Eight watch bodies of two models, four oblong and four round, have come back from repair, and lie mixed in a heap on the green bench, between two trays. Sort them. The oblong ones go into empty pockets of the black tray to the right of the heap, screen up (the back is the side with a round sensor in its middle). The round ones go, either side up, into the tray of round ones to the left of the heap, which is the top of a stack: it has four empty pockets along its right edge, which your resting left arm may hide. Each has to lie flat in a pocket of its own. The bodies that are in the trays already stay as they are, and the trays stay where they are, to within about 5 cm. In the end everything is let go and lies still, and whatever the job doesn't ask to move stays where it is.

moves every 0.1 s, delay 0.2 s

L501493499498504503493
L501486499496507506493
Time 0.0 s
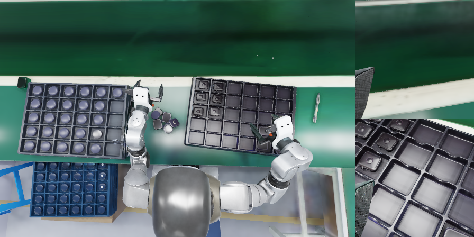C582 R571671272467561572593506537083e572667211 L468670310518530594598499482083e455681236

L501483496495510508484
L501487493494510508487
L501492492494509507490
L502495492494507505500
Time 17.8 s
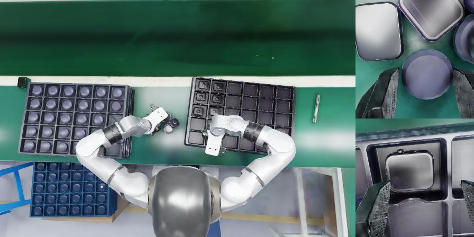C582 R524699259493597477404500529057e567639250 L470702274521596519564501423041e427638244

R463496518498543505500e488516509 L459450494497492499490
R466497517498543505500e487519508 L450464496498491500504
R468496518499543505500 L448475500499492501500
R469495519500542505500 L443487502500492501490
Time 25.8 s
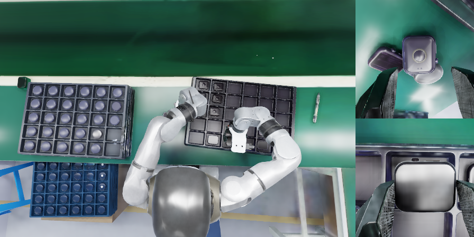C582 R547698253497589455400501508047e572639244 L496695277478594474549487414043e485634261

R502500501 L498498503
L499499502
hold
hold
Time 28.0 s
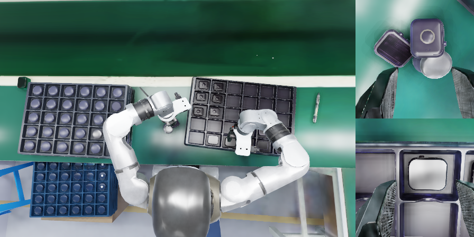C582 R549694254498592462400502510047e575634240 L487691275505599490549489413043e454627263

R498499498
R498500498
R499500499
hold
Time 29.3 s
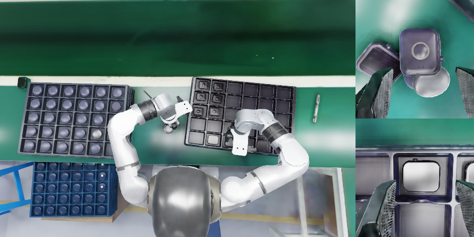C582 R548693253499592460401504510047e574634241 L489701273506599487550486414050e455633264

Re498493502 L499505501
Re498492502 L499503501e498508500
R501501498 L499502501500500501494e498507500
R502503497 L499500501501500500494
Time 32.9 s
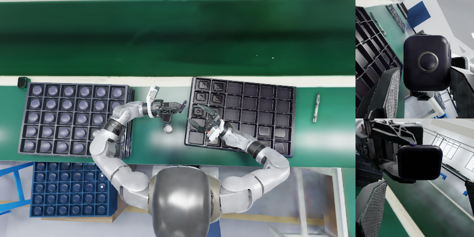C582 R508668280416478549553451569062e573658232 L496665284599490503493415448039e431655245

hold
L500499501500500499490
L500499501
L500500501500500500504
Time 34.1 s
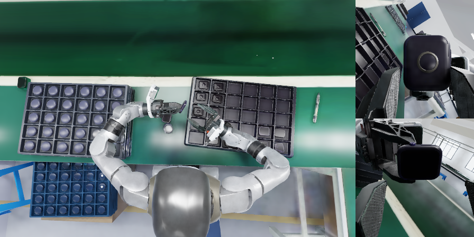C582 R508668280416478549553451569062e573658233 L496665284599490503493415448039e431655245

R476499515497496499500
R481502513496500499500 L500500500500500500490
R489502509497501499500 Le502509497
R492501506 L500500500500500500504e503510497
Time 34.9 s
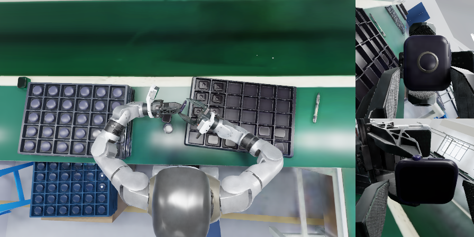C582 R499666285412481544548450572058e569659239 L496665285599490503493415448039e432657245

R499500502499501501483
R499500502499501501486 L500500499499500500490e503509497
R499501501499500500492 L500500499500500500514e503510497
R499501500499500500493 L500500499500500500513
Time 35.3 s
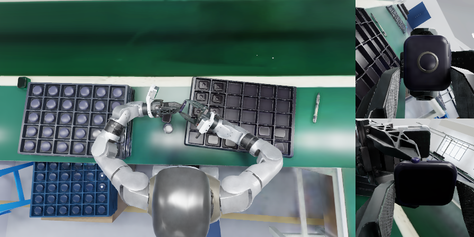C582 R499666286413480545548451572046e569659239 L496665285599490504493415448039e432658244

R502501499500500500493 L497500499500500500508
R506501498 L492501500
R515507493503495490490 L485505497508507505500
R524515489505490480490 L479511495515514510500
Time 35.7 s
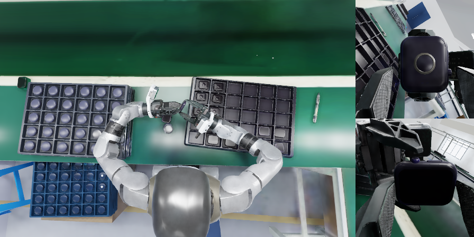C582 R499667285413480544548451573046e570657239 L496664284599489503492415448051e432659245

R527521487507484470490 L481518492523520516505
R524522487507481467490 L485524489525523519505
R524524489508481464490e507478499 L489525488527524521500
R523525490507481464490e504482500 L492524488528525520500
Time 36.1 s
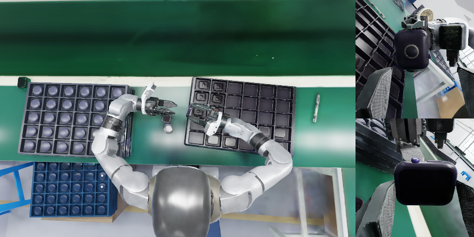C582 R506671282405502531523437574046e573652238 L491666282599501484490427432054e433655248

R523524493509481463490 L493523488528525520500
R523522495510481462490 L494522489529525520500
R524523495509482461490 L494521490529526520500
R525525494509482461490 L494521490529526519500
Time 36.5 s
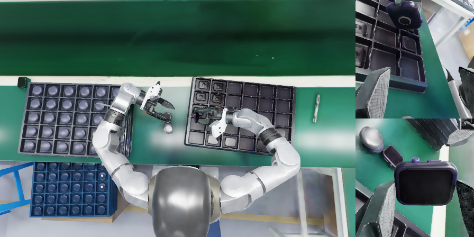C582 R513678278411546506468431565046e574643239 L489673277583538458477455414055e436649253

R525525492508482461490 L494520491528526519500
R526525493509482461490 L495519492529525519500
R527525493509481461490 L496518494530525519500e501480503
R527525494509481462490e493502510 L495518494531525519500e500479502
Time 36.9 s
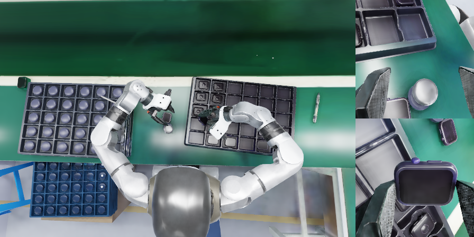C582 R519686275442581495426450545046e573639243 L487678272556569453455478414055e437643255

R530526494509482462490e493506509 L495519493530526519500
R531526495510482463490 L495521492529526518500
R526520498509487472490 L496520494530525518500
R521515499506491481490 L496519495531525518500
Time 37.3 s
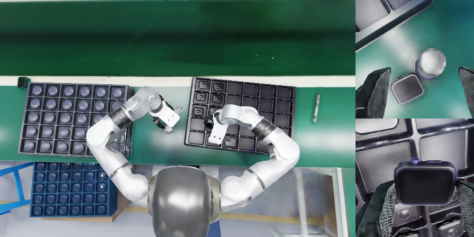C582 R527695271485599494403487520046e571639246 L485684268524592469430494429055e437637256

R513508501504496490490 L497517496527520514500e508490505
R507504502502498495490 L500515497521516510500e510493506
R503501502 L500510500512507505500
R503501501 L502505503506503501500
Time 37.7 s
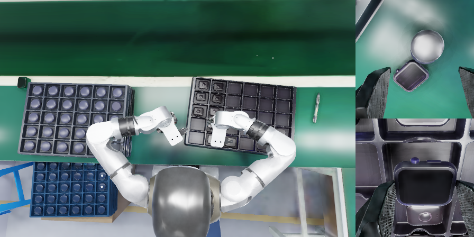C582 R531699270501600498401501511046e569640247 L483690264501600495414499449055e439633257

R503501502 L503501506504500499500
R502500502 L504500506503499499500
R502500502 L504500506503499498500
R502500501 L505499506503499498500
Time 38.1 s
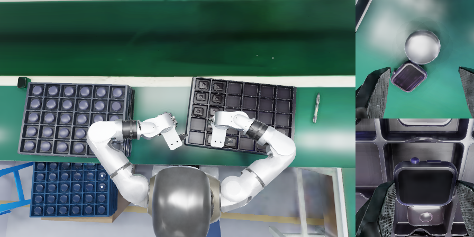C582 R531699270501600498401501511046e569640247 L482692263499600498412498452055e440633257

L504499505503500498500
L503499503
hold
hold
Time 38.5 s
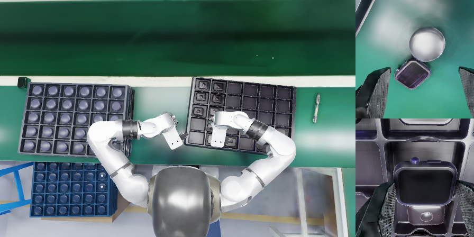C582 R531699270501600498401502511046e569640247 L483692264500600500412500452055e440633257

hold
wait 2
L498504499500496499500
L496508497501491498500
L495516497502480494500
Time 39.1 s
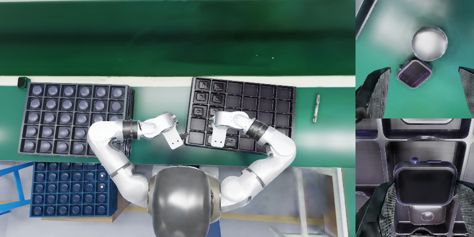C582 R532699270502600498401502511046e569640247 L483692265501600501413501451055e440634257

L494522498503470491500
L495526500503475493500
L498525503503484496500
L500518504502494499500
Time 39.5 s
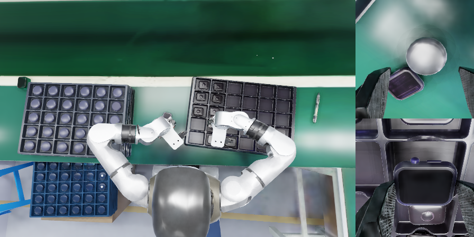C582 R532699270502600498401502511046e569640247 L483698263508600503427508432055e437638256

L499514503
L498508502
L498505500
R499511501502500499490 L498503500
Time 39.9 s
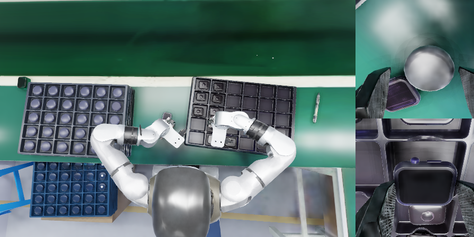C582 R532699270502600498401502511046e569641247 L483705264510599506434512426055e438643256

R498521501504500498490 L499502499
R498521501503500498490 L499502499499500501491
R498515502 L499502499500500500492
R498508501 L499501499500500500482
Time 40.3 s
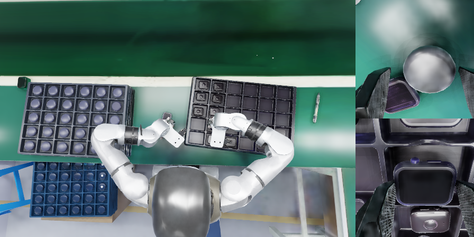C582 R532704270504600501401504512046e569642247 L483705264510599506434511425052e438643256

R499504500 L499501499500500500486
R498501500500499501514 L499492500500500500493
R498501499 L498484500500501501493
R498492500 L487469498499502501493
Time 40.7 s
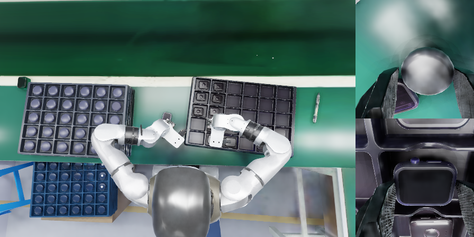C582 R532706271505600501401504512047e568644248 L483705264510599506434511426042e437642255

R498482499500499500495 L477459496498504501490
R476477503500500501500 L467457493497506501490
R453477505499502502500 L466460490496509501490
R434484508498503502504 L463468490496510502490
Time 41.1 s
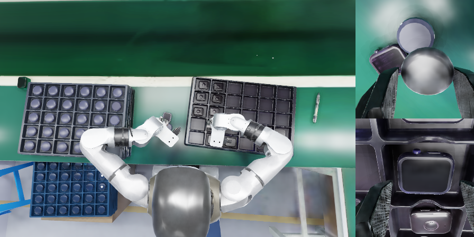C582 R531702272506600502401505512049e565643250 L474692265507600507433510427042e430634248

R432489509498506501500 L463473491497510502490
R431493512498508501500 L461480492497510502490
R432493514498508501500e434493520 L459484493497509501490
R436493515498508500500e434488512 L456491494497509501490
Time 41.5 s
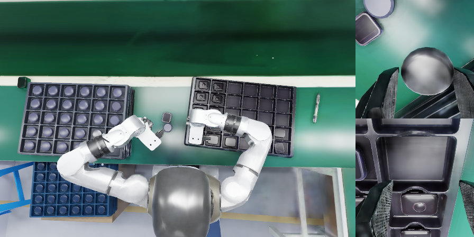C582 R505698274503600500401502513052e549645259 L459682262504600503426505433042e423627233

R440496513498507500500 L454496494497508501490
R451498510498506501500 L451501493497508502490
R461497511499505501500 L448502493497507502490
R479496509500504501500 L454502494498505501490
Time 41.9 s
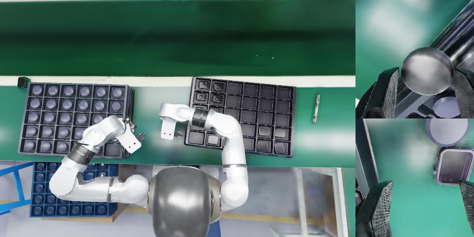C582 R484696278503600499402503517052e530643263 L445680260502600500420502440042e421626224

R491497505 L460501495499503500490
R499497503 L477501496
R498497500e498493500 L489500498
R498497500e498493500 L498500499
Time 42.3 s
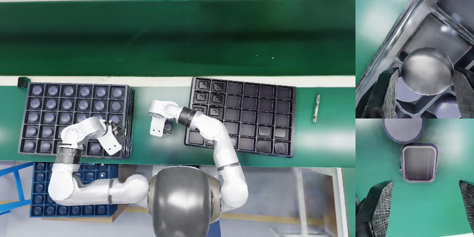C582 R477696280502600498402502521052e519643261 L428680259500600499416499445042e421625221

R499498500
hold
hold
hold
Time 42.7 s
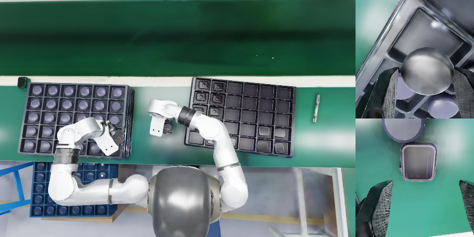C582 R477695280502600498402502521052e519642261 L428680258500600498416499446042e421625221

hold
hold
hold
hold
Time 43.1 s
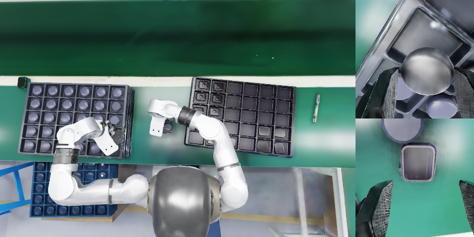C582 R477695280502600498402502521052e519641261 L428680258500600498417499445042e421625221

hold
R503512502
R505524503502501500500
R505531503 L501508496501501494490
R503531502 L503515493501503488490
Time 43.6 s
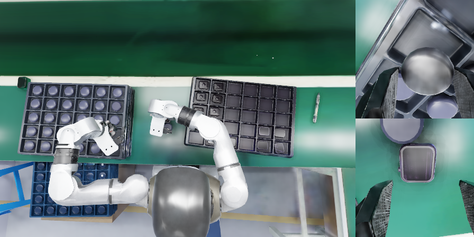C582 R478699280501600498402501522052e519643261 L428680258500600498417499445042e421626221

R501523502 L500519493500503491490
R502516502 L499517496500502496490
R501510501 L499514498
R501508500 L499511499
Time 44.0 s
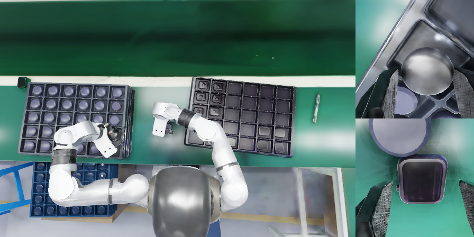C582 R478707281501600499403501523052e518647259 L429685257512599500416510446042e421626221

R501505499500500500491 L500507500
R501504499500500500491 L500505499
R501503499500499499482 L500503499499501501514
R501503499500499499486 L500502499
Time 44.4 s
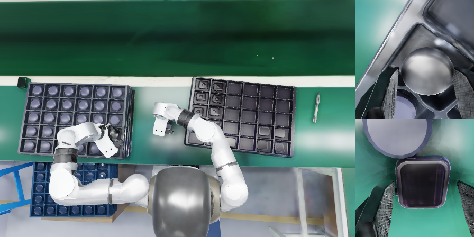C582 R478708281500600500403500524045e517648259 L429688257512599500416510446042e421626221

R501495499500499499492 L500497499499501501496
R501486498500499499493 L500493499499501500490
R512477499500499500493 L511483502500505500504
R522472498 L519474504501508500508
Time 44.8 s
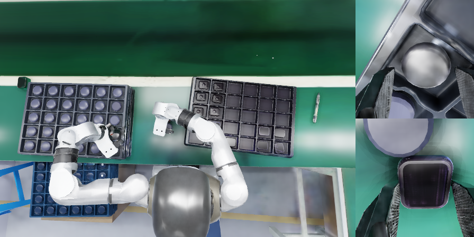C582 R479707282501600500403501523039e521647260 L429687256512599499416509447043e421626221

R540479496499497501490 L542481507502519501509
R550486493498495501490 L560492510502528502505
R561492495498494500490 L570503512502536504500
R561495493498493500490 L571507512502538504500
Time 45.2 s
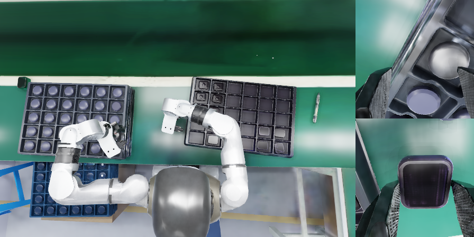C582 R494699284502600501403502524039e535642262 L440681258510600498407508465055e422626226

R561499495499492501490 L567515511503538505500
R562501496499492501490 L564520512504537505500
R563502498499492501490 L555524513504530504500
R564502498499492500490 L547526513504524503500e538524543
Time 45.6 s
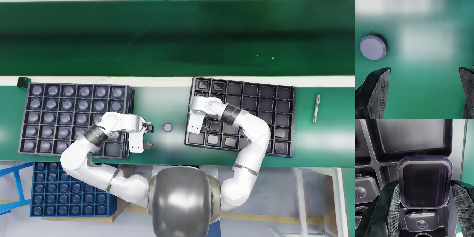C582 R515698283502600499402502521039e553638260 L462686262505600495400506508055e427630242

R563502499499493500490 L531520512504513503500e528519526
R563502501499495500490 L520512511504507502500
R552502500499496500490 L508503510504502501500
R544502500 L503500505503501500500
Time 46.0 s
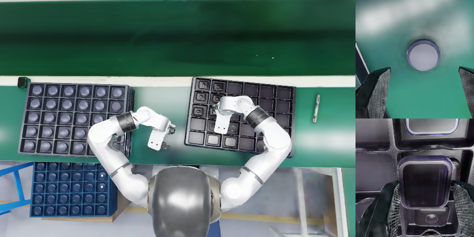C582 R541698283501600499401501514039e565636252 L479695264501600495407503536055e439637257

R525501500 L501499503
R512501500 L501498503
R503500500e502505498 L501498503
L501498502
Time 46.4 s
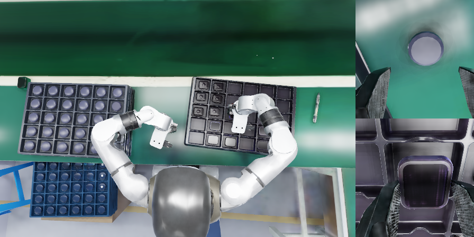C582 R551699283502600498401502511039e568635249 L479695265500600496407502536055e440638258

R502499501 L501498502
R501499502 L501498502
L501499501
L500499501
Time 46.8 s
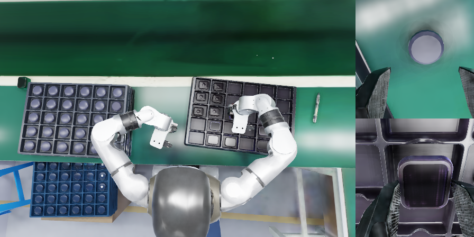C582 R551699283501600498401501511039e568636249 L479695265501600497407502536055e440638258

hold
hold
hold
hold
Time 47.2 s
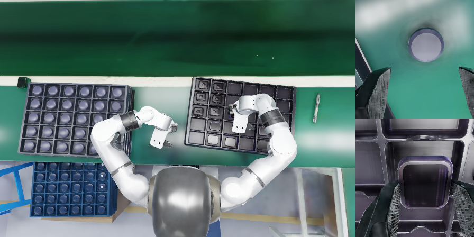C582 R552699283501600499401501512039e568636249 L480695266501600498407501536055e440638258

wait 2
R499509500499500500490 L499513499
R498518501498499501490 L498525499
R499520502 L498532499
R501517502 L499531500
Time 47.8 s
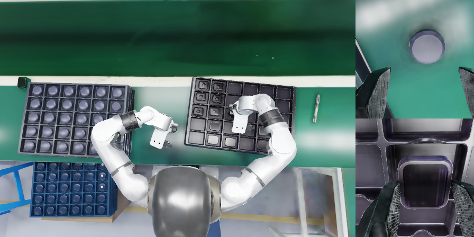C582 R551702283501600497401502511039e567638250 L479698265501600497407502537055e440640258

R501512502 L499523500
R500509501 L499516500
R500505501 L499511500
R500502501 L500509499
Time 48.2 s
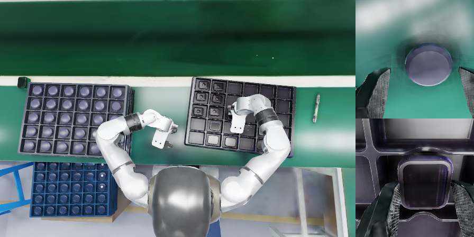C582 R551707283501600496401501511039e566641251 L479706266501600498407502536055e441644258

R498500501500500500514 L499506498500501501491
L499504497500501500491
R499494500500500500496 L500503497499501500482
R500488500500500500492 L500503496499501500487
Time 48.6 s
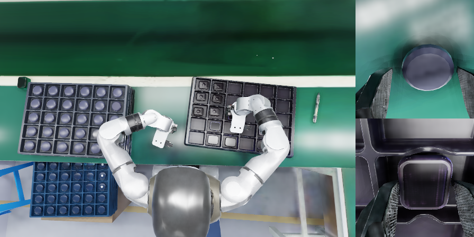C582 R551707283501600497401501511049e566641251 L479708266501600499407501536048e441645258

R498476500 L498494497499500501493
R497468499 L498485497499499501493
R497467498 L487467491499497500493
R496472496 L477454486499495499490
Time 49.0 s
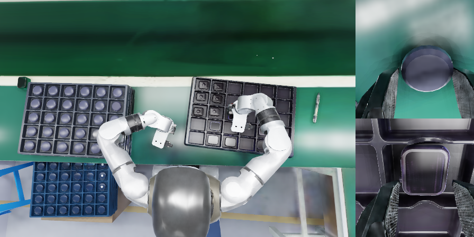C582 R552702284502600498401502511041e566639251 L479707266501600499407501537042e440644257

R497484497 L465449479499493499490
R497493497 L462450473497493499504
R498498498 L454458469497491499500
R498499499 L450464468497491499490
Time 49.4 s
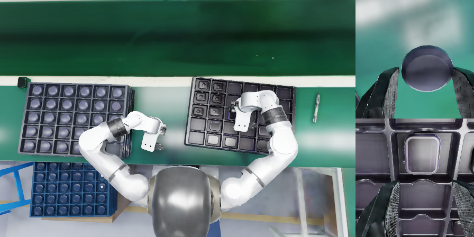C582 R552693284502600497401502511041e567634250 L466689262499600501403499525041e430633246

R498499500 L444479466497492499490
R498499500 L442490466498493499504
R498499500 L441499468498494499500
L441502471498495501490
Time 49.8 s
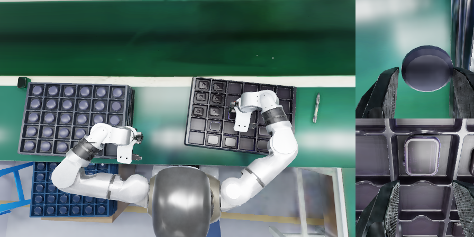C582 R552693284501600497401502511041e567634250 L446679251501600499401501511041e422626225

L452504475497497501490
L462505478496497502504
L478505485495498501500
L489504489495498501490
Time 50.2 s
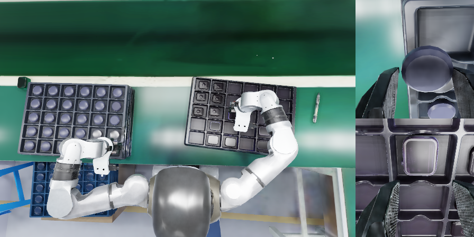C582 R552693284501600497401501511041e567634250 L431679245501600502400500506041e421625212

L496503493496499500490
L499502496498499500504
L499502497
L499502497498499500490
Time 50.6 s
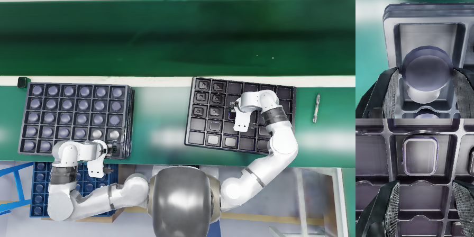C582 R552693284501600497401501511041e567634250 L427680242500600500400500505041e421625211

L499501498
L499501499499500500504
hold
L499500499500500500490
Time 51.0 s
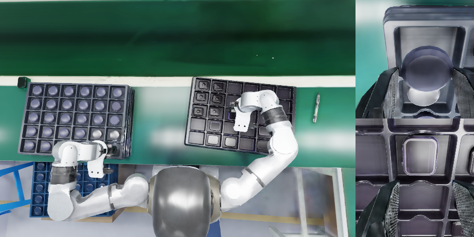C582 R552693284501600497401501511041e567634250 L427680242500600498400500504041e421625211

L500500500
L500500500500500500504
hold
L500511500499500500490
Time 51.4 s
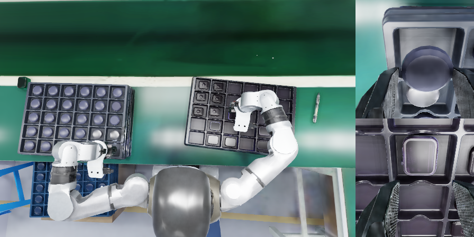C582 R552693284501600497401501511041e567634250 L426680242500600498400500504041e421626211

L499523500
L499524500499500501504
L499520499
L500511499499500500490
